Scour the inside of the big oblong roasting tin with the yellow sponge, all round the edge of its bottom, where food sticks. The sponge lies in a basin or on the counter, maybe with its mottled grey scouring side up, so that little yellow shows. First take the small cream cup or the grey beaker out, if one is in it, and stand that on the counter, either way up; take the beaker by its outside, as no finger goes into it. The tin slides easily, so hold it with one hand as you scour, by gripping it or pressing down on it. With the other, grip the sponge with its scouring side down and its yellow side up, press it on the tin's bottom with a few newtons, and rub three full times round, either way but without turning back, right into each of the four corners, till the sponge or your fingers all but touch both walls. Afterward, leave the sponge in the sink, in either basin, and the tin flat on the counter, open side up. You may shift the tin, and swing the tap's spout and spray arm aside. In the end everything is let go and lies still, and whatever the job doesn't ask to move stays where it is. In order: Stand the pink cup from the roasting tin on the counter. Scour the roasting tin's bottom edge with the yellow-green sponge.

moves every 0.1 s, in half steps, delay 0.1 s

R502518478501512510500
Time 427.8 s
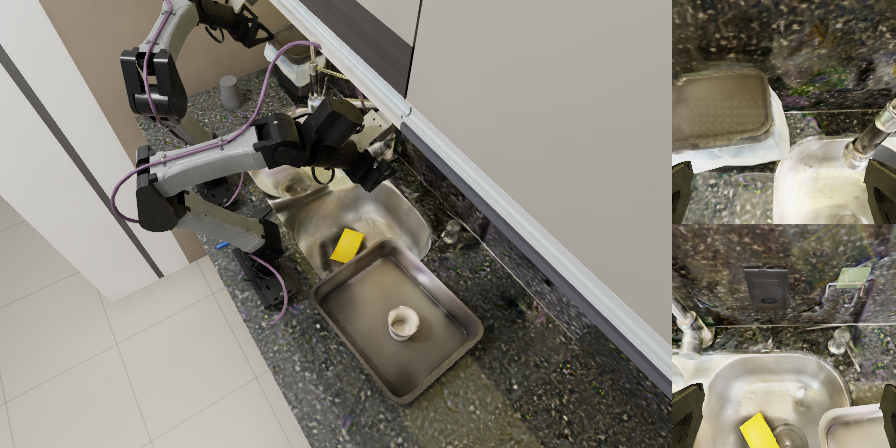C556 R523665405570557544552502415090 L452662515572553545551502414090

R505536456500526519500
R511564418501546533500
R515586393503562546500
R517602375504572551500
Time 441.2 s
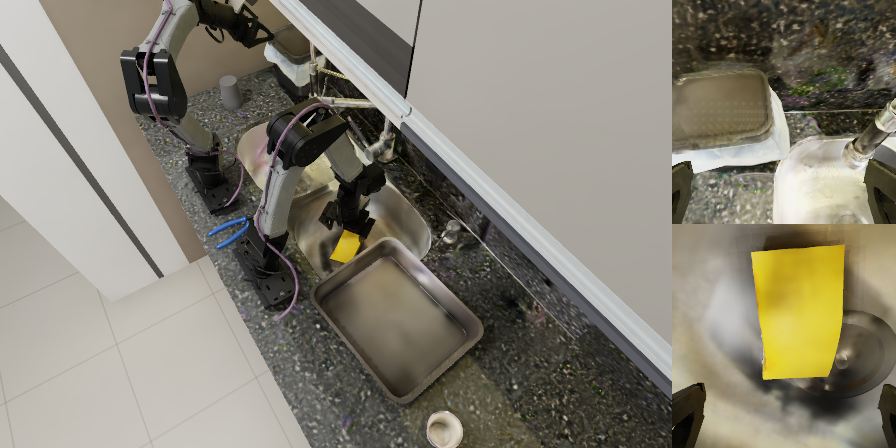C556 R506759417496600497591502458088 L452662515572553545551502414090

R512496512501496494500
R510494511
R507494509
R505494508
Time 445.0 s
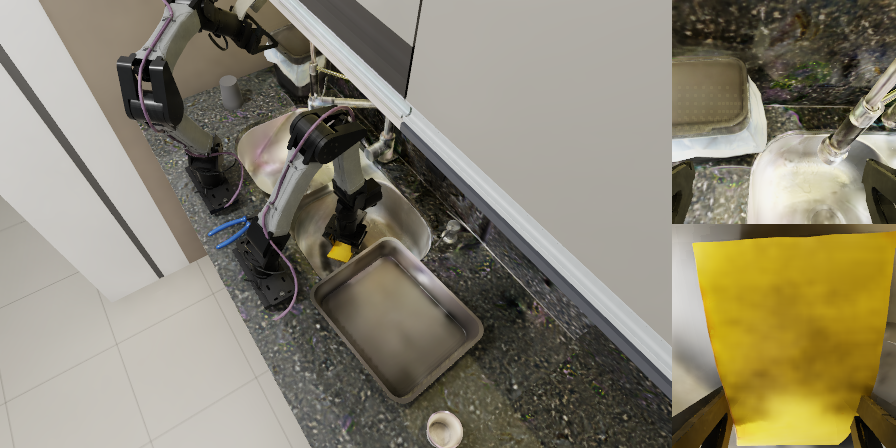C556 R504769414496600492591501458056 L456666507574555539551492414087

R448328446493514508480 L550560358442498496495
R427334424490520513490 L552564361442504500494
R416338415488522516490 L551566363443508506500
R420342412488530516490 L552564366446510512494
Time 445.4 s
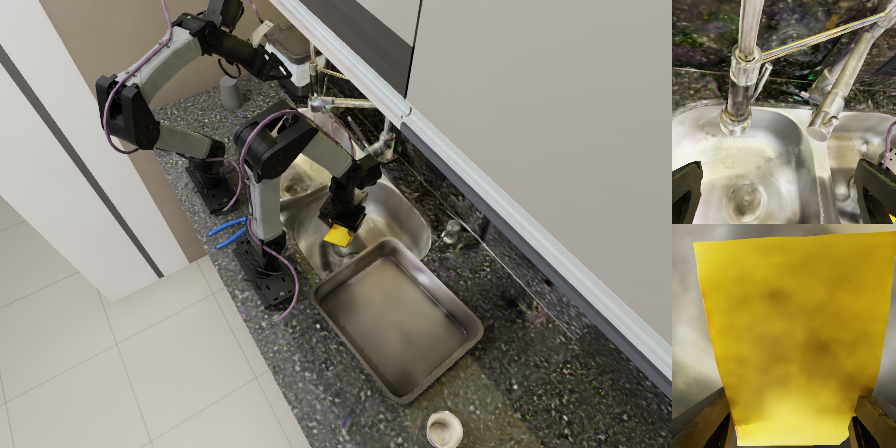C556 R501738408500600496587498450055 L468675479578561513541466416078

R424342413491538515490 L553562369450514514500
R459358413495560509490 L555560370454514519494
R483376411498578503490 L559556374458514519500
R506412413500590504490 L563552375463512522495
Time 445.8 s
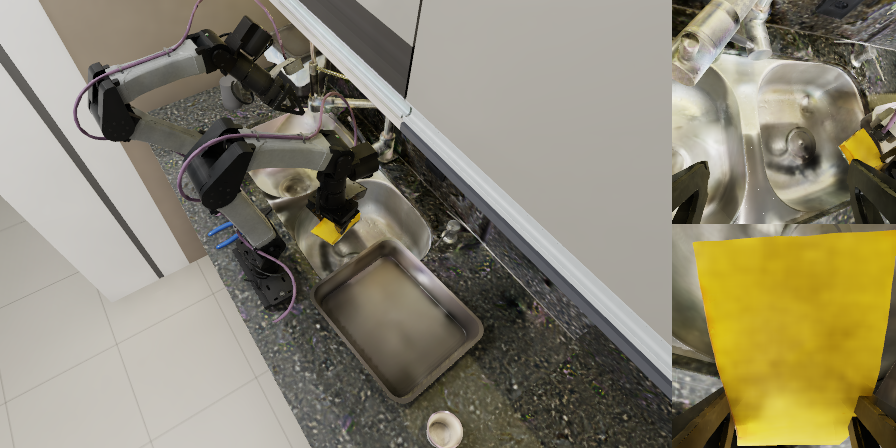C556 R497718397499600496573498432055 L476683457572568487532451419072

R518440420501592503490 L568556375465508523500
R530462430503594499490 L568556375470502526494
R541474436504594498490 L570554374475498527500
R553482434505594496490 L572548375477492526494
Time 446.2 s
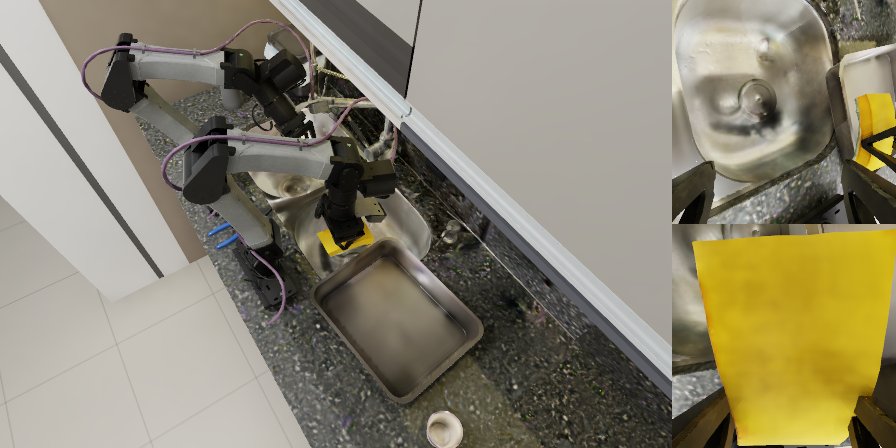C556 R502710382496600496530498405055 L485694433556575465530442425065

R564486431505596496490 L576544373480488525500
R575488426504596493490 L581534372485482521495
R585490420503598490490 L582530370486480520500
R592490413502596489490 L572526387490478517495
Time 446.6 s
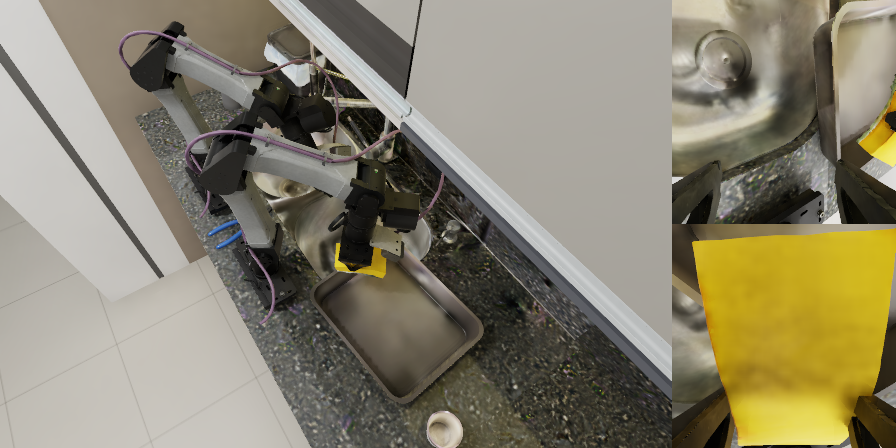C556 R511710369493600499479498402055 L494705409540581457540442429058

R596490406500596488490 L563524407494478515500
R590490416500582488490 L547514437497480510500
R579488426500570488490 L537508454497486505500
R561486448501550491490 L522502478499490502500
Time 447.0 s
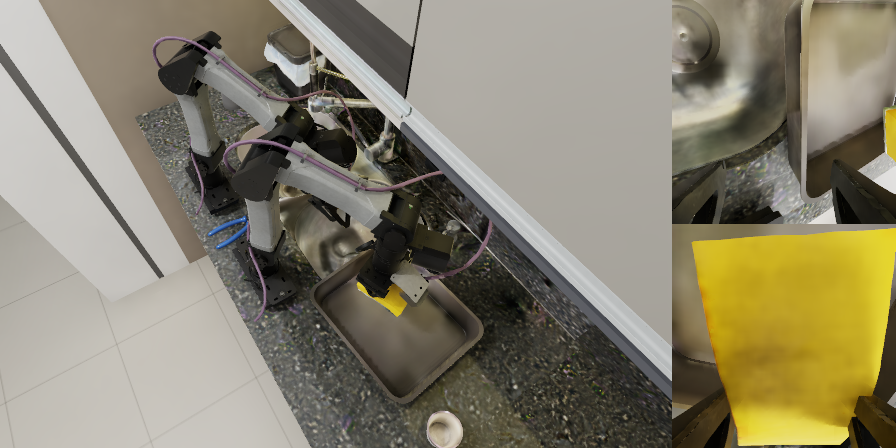C556 R525711351495600502433498425055 L502710393534583455550444434055

R549486461501536491490 L517498491500492500500
R530486481501520494490 L513496498501494498500
R516486493500510496490 L513496498
R509486501500506496490 L511496497
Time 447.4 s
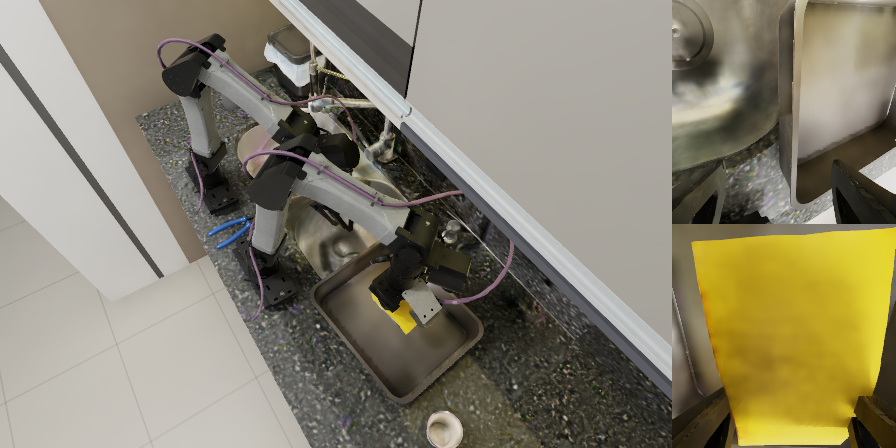C556 R530711346497600502423499436055 L503710392534583456552444435055

R508486502 L510496499
R508486502 L508498498
R508486502 L504502500
R506488501
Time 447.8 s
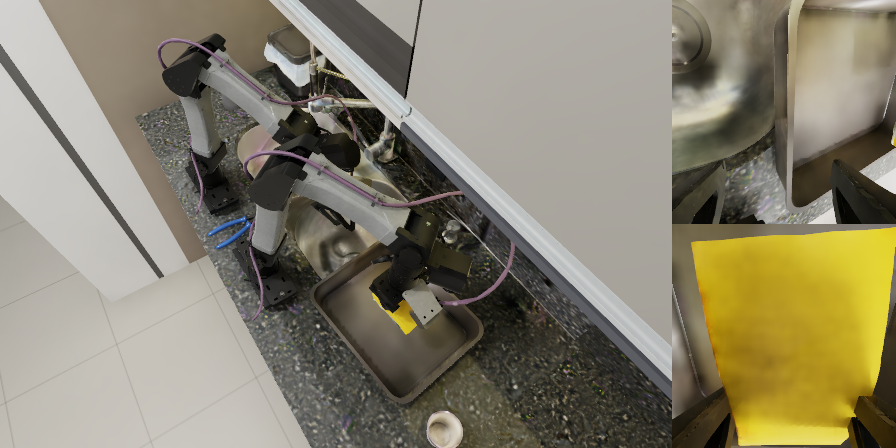C556 R531710346497600502422499437055 L504710392536583456552444436055

R503490502
R501494503
R499494502
R500496500
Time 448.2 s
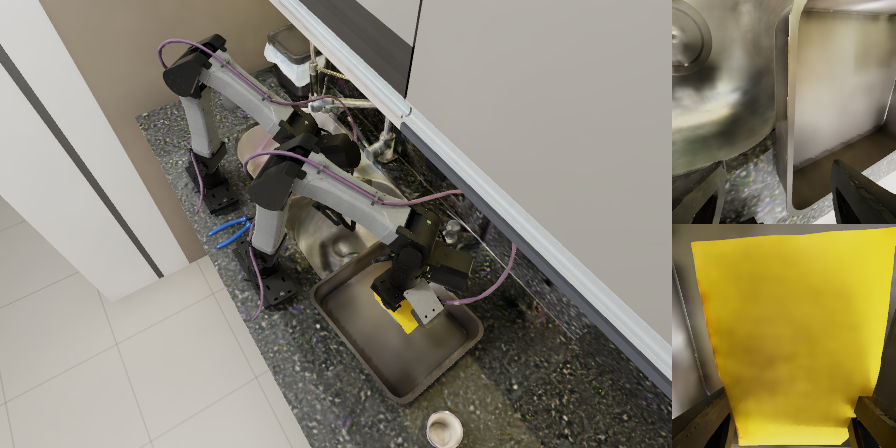C556 R531710346498600503422500437055 L504710392536583457552444436055

R500496500
R500496500
R500496500
R501496498
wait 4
R518520490499498497490 L513512489
R533544480498500496490 L527526479499502497500
R551580465 L540550464
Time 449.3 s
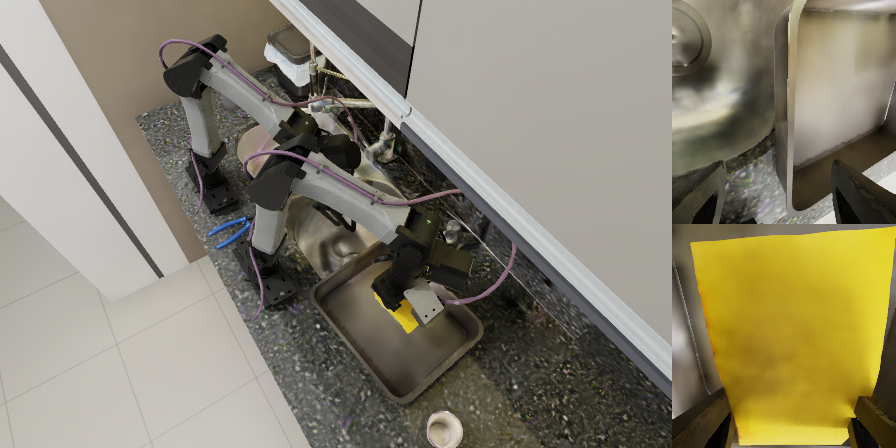C556 R532710346499600502422501437055 L505712391535583457552444435055

R563616456500500500490 L548562454
R561630453501500503490 L548560454
R558626458502500501490 L546550458497500493500
R542600469 L539532470497498493500
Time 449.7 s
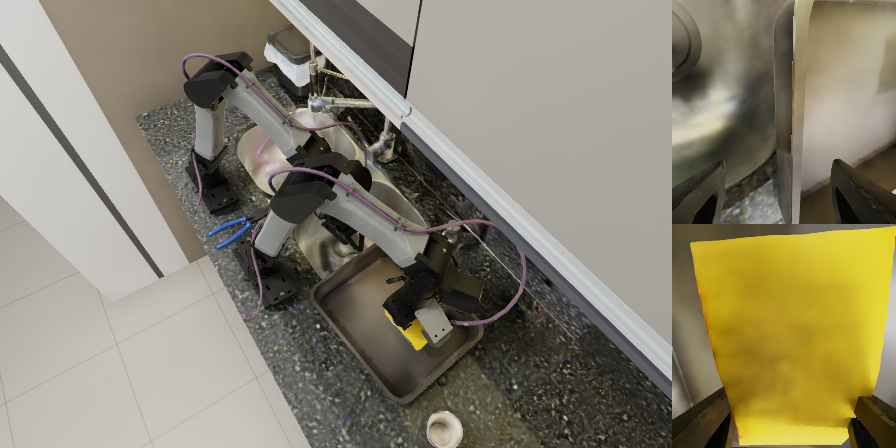C556 R538725341496600503421499439055 L509724385533584457552446434055

R530582481 L532518477497498493500
R515566490500498500490 L523508486
R501562498 L515504490
R490556501503496507490 L510502494501498498490
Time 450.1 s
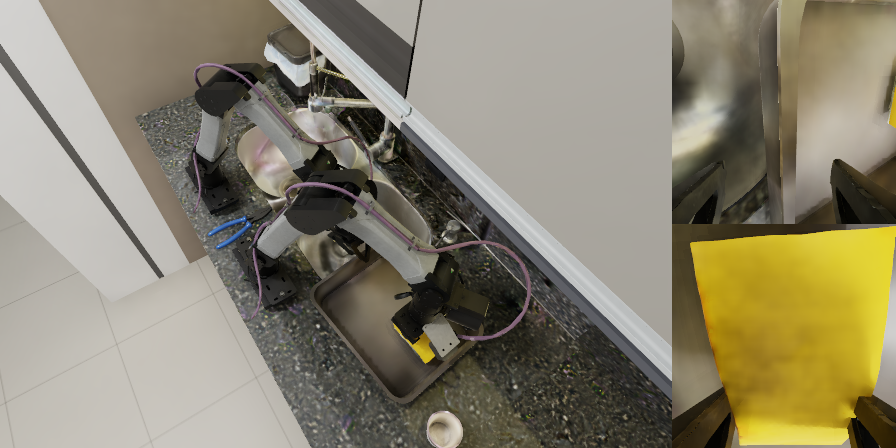C556 R543733338499600502421501439055 L513728381534583456551444434055

R489546503503496507490 L508500498500498500490
R489538503503496507490 L507500500500498500480
R489536503503498507490 L503500502500498500480
R489536503503498507490 L503502502502498501480
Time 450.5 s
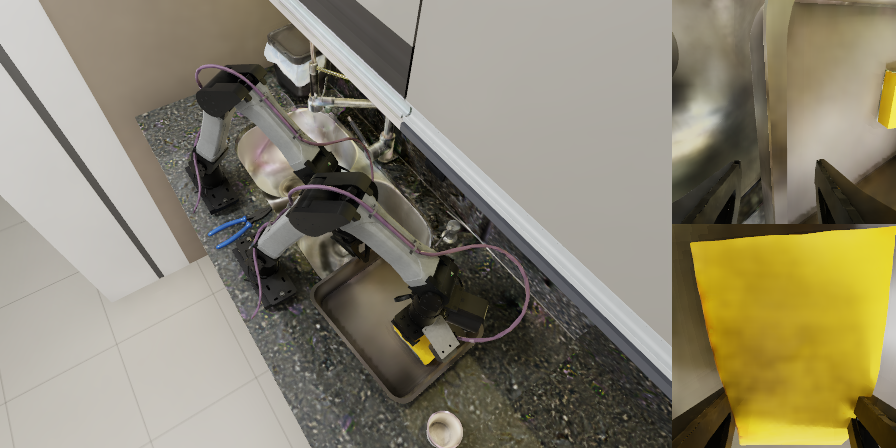C556 R544735338499600502421501439054 L513728381535583456551444435028

R489536503503498507490 L503502502502500501481
R486534503503498507490 L503502502500500500484
R486528503503498507490 L499502502502500501488
R485526505502498508490 L500498500500500500492
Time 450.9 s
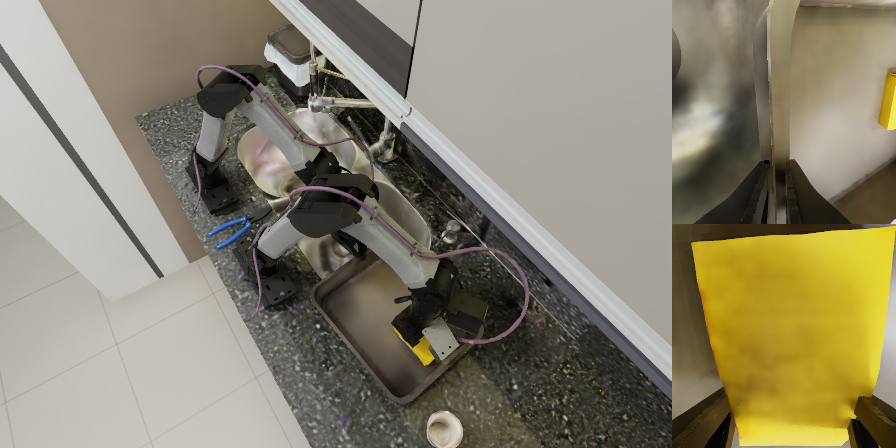C556 R544736338499600503421502439054 L514728381535583457551445434008

R485524505502498508490 L501498498498500499495
R485524505502498508490 L500498500498500499495
R485524505502498508490
R485524505502498508490
R485524505501498510490
R485524505502500508490
R485524505502500508490
R484524504502500508490
R484524507501498510490
R484524507501498510490
R484524507501498510490
R484524504502500508490
R484524504502500508490
R484524504501500510490
R483524506501500510490
R450522468495502520490 L550486549508468486493
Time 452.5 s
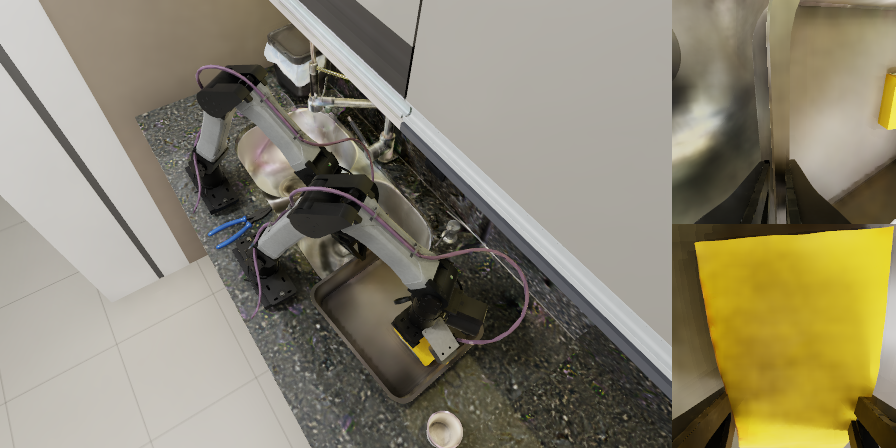C556 R544736338500600504421502439054 L514728381535583457551444434008

R414522430490504532490 L599472599515436474493
R384520405490502529490 L596472592515440474493
R357520384488504528490 L593472590514442476493
R337520379489504526490 L592472588514442476493
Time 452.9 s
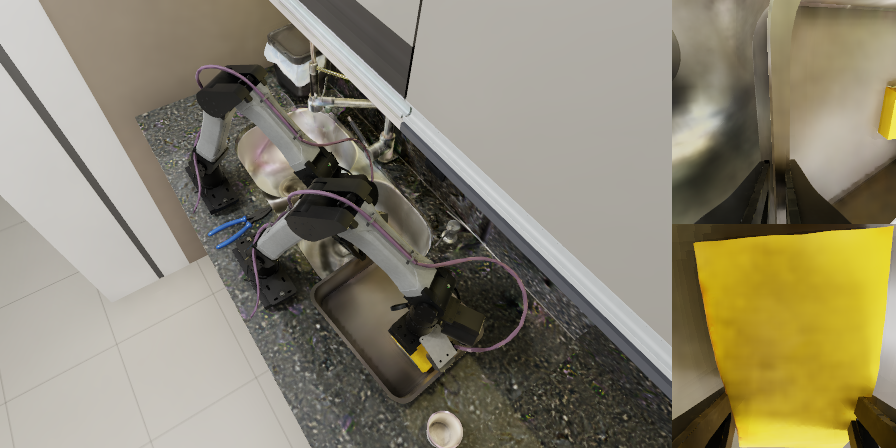C556 R540736332500600505422503438054 L514728381535583457551444435008

R330520382489502526490 L592472588514442476493
R395522442494496518490 L568480562510458483493
R458520496499492509490 L544488536506476490493
R441520549509496524490 L545468503493486484492
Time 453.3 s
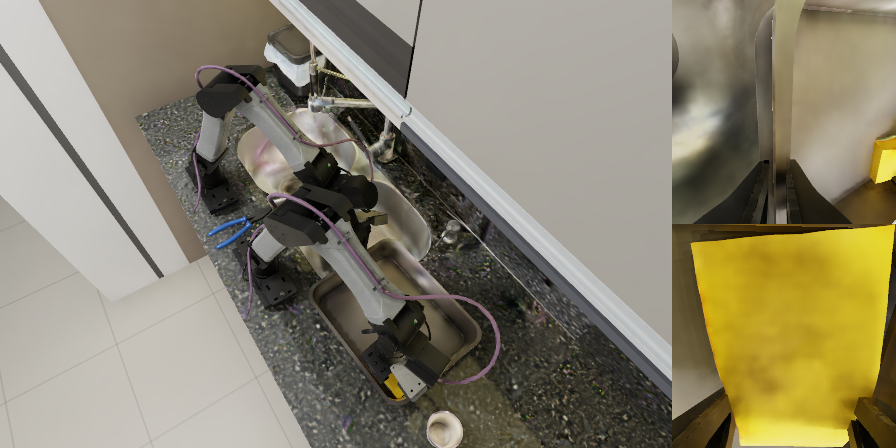C556 R527736321503600506421506438054 L514728380536583457550444434008

R402522593521496538490 L545446468481496482492
R376522622523498539490 L545448468481496482492
R356518644523500539490 L545448471482496480492
R343518658524500538490 L547448472482494480492
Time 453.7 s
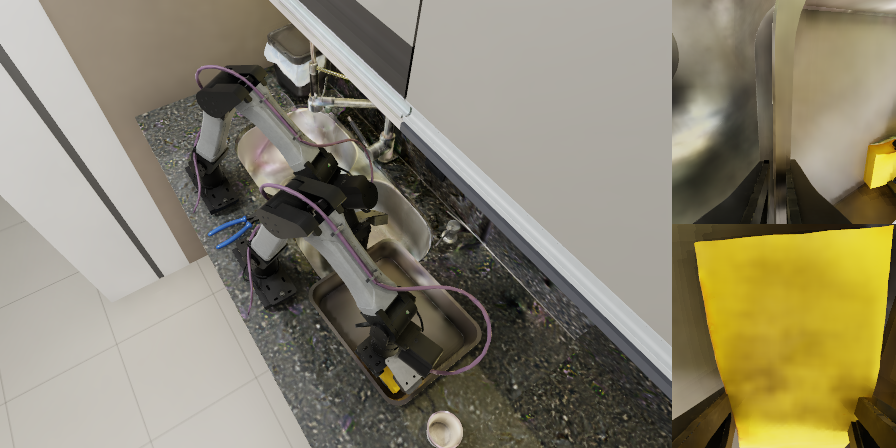C556 R523736325503600504422505437054 L514728380536583457550444434008

R343516658524502538490 L547448472482494480492
R346516653524504538490 L547448472482494480492
R347514651522504537490 L547448472482494480492
R344514652522504537490 L546448474482494480492
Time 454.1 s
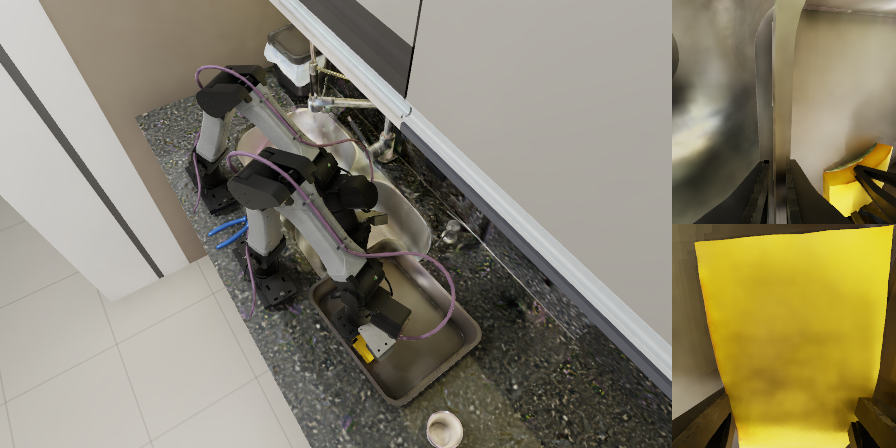C556 R509736343502600503423504436054 L514728380536583457550444434008

R340512651522504537490 L546450474482494480492
R405512590512506523490 L539458477484496484492
R467510532500508512490 L532466482488496486492
R528504531508504498490 L477492468489512507492
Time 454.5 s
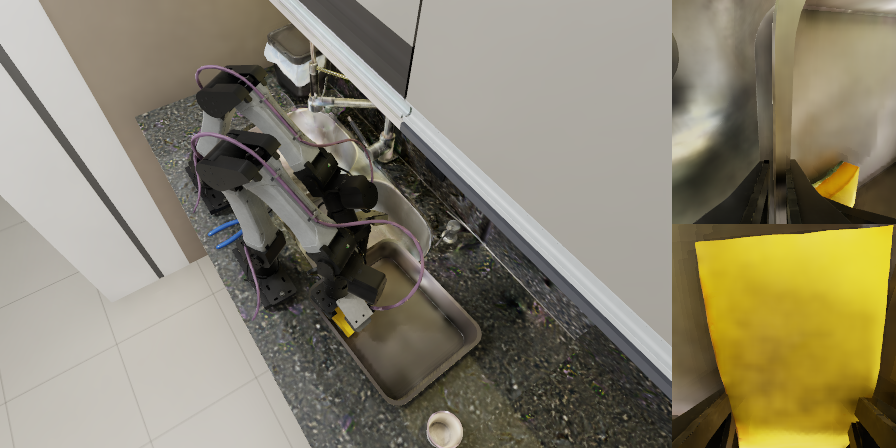C556 R501736354504600502424504435054 L514728380536583457551444434008

R574496551515500483490 L422516456488528528492
R598498577516502481490 L422516458488528528492
R621498598517504480490 L425514458489528526493
R634496608517506480490 L425514458489528526493
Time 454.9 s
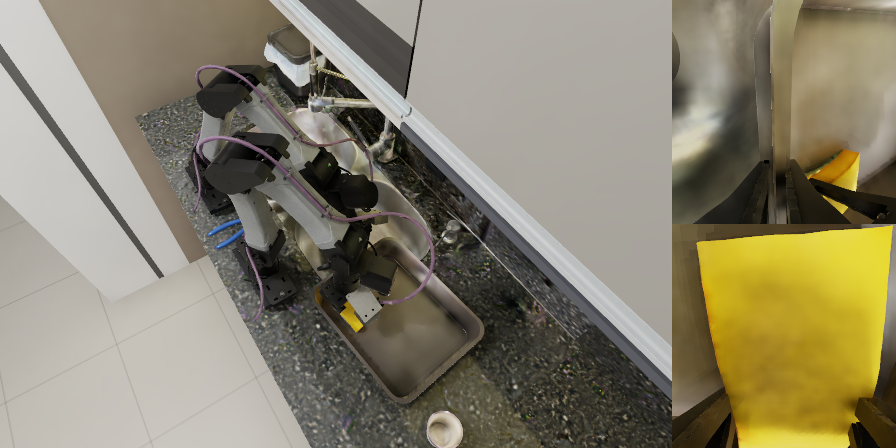C556 R507736358501600502425502433054 L514728381536583457552444435008

R640496614520508479490 L425514458489528526493
R638496615521510477490 L424514459489528526493
R637494617522510478490 L424514459489528526493
R638494620521510480490 L426514460489528526493
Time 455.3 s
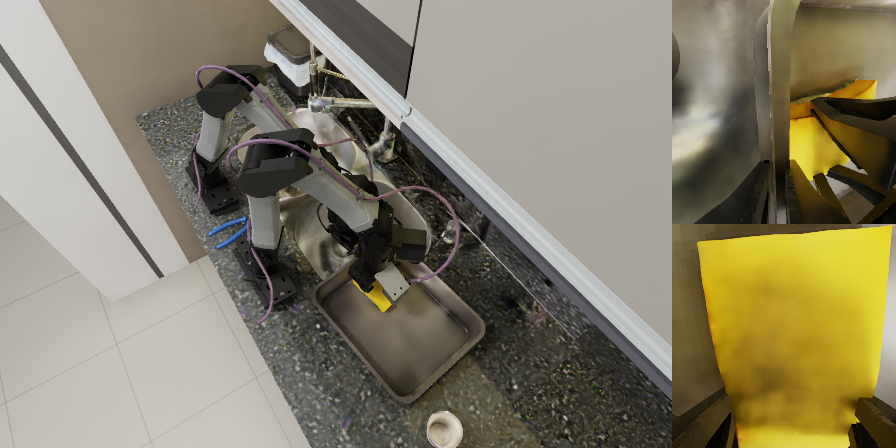C556 R525736371503600501426503433054 L514728381536583457552444435008

R637494621521508480490 L426514460489528526493
R558506567512512500490 L443512471490522520493
R495516527507516511490 L458510480494518515493
R533510492503516490490 L459528518508506521493
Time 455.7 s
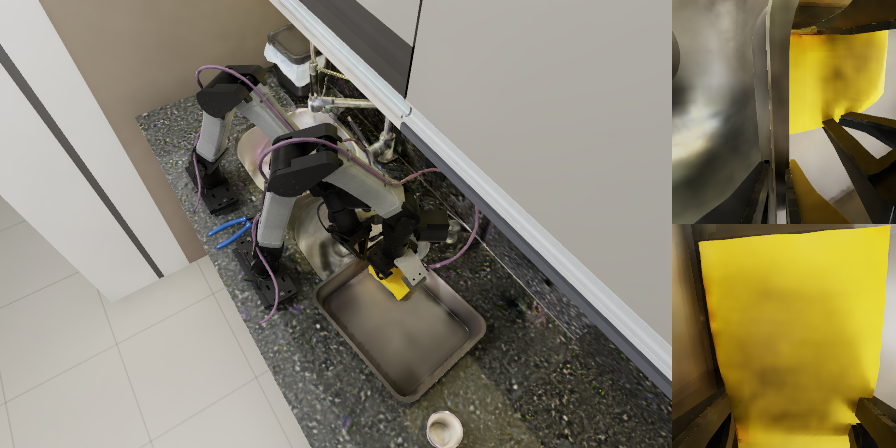C556 R531736376497600496426495433054 L514728381536583457552444436008

R575504456497518475490 L459548557522492525493
R600504427497516475490 L458548554522494525493
R622504401494514475490 L457548553520494526493
R630504380490508478490 L458548554520494526493
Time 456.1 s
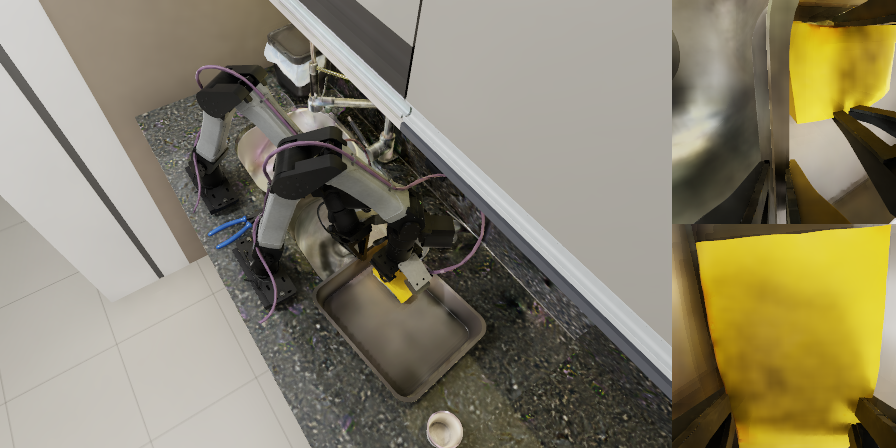C556 R536736372498600500422498437054 L514728381536583458552444436008

R622504373486504480490 L458546554520494526493
R618504368485502482490 L458546554520494526493
R618504365485502482490 L458546554520494526493
R616506364484500484490 L458546554520496526493
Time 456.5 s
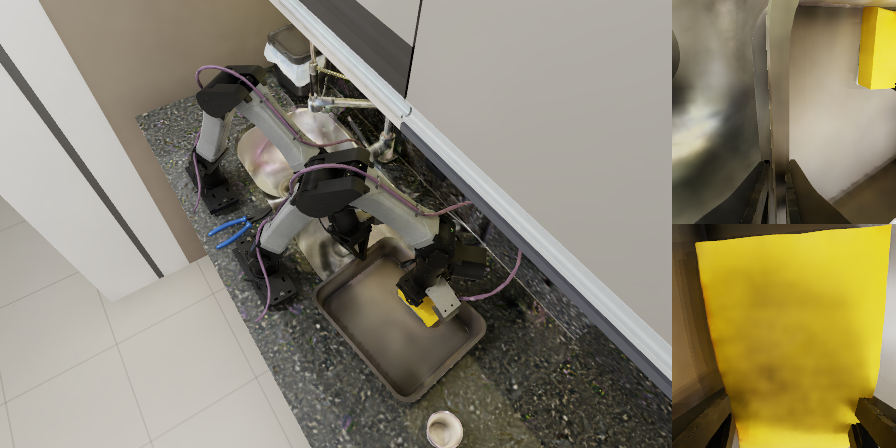C556 R551736355500600501421501439054 L514728381536583458553444436008

R612506367484500484490 L458544547519496523493
R548514431497498498490 L463538539517498519493
R484524495508496514490 L470532531513500517493
R435526480497500521490 L535500563515472495493
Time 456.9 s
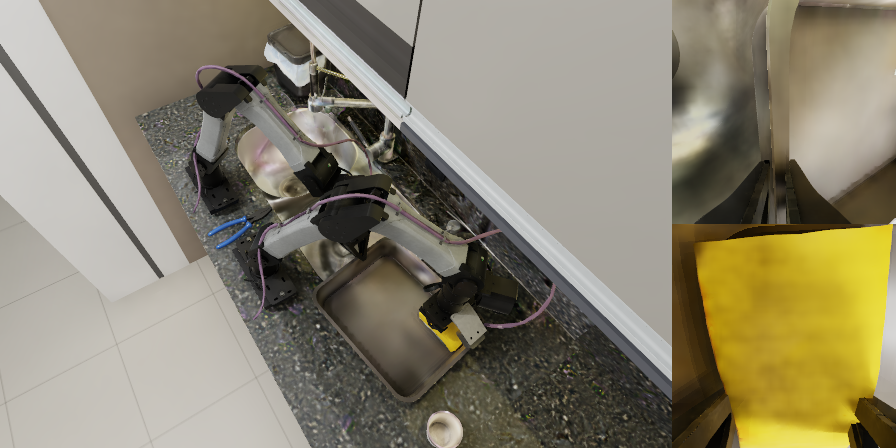C556 R559736345499600503421501438054 L514728381536583458553444436008

R393526453492504533490 L599470596516444473493
R370524429490504532490 L594472593515446474493
R346522410489504533490 L590472591515448474493
R333522398489504533490 L590472591515448474493
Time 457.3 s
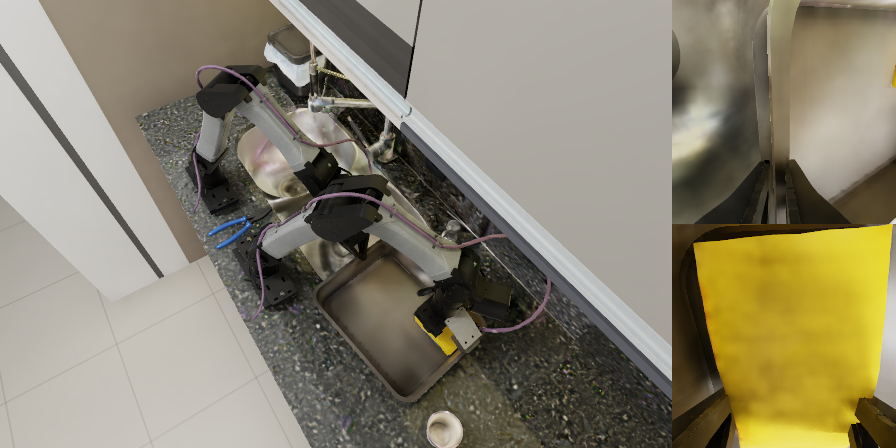C556 R555736342501600504421504438054 L514728381536583458553444436008

R333522398489502533490 L588474590515448474493
R338524401490500532490 L588472590515448474493
R340522405489498531490 L588472590515448474493
R340520405490498529490 L588474590515448474493
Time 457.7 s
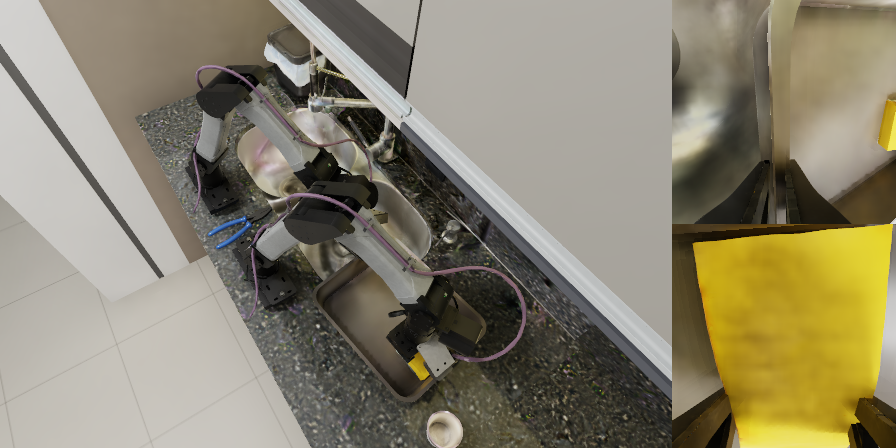C556 R539736329502600505420504440054 L514728381537583458553444436008

R341518403490498529490 L588474590515448474493
R400518452495494520490 L564480564511466481493
R457516493498494511490 L540490538507482488493
R434518544508498526490 L542468504493490484492
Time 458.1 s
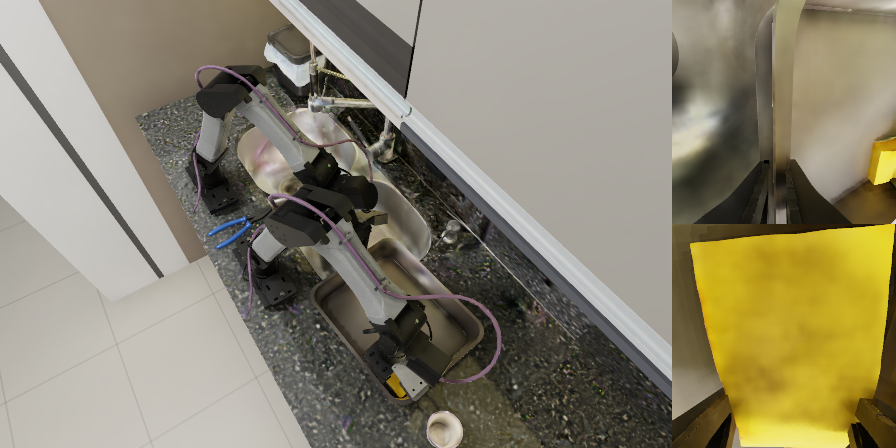C556 R528736321503600507422507438054 L514728380536583457552444436008

R396520589520498540490 L542448469482502480493
R371520619520500540490 L543448470482500480493
R350516639520500540490 L544448473483500478493
R342516652520502540490 L544448473483500478493
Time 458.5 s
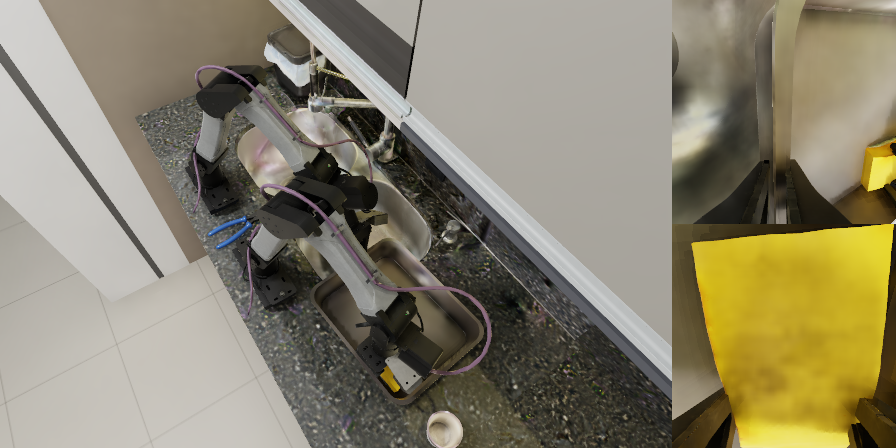C556 R522736328504600505423506437054 L514728380536583457552444435008

R343516653521502538490 L544448473483500478493
R348516649520502537490 L544448473483500478493
R346514648521504536490 L544448473483500478493
R345512647521504536490 L543450475483500478493
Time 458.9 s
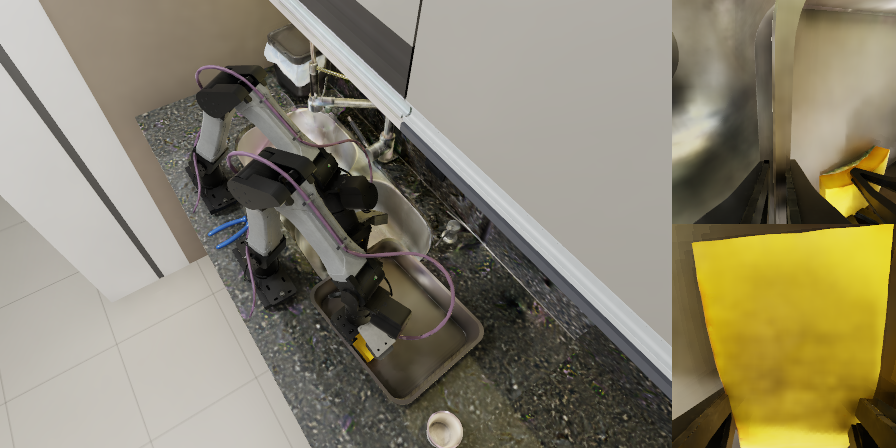C556 R509736343502600504423504436054 L514728380536583457552444435008

R343512646520504537490 L543450475483500478493
R407510586509506524490 L537458478485500482493
R470510526498506511490 L529466482488502486493
R483510509502508515490 L512484491495502492493
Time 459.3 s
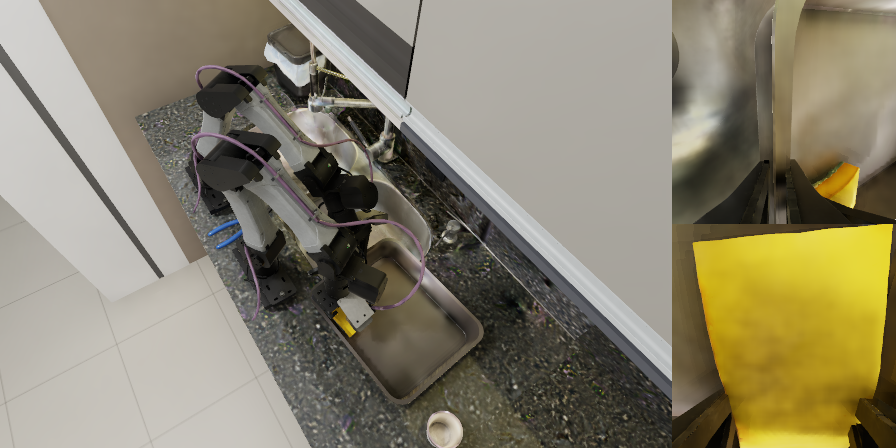C556 R502736353504600502424504435054 L514728381536583457552444435008

R490508506503508514490 L495504501502504501493
R489510507502508513490 L495502501
R486510508501508510490 L495502501
R486510508501508510490 L495502501
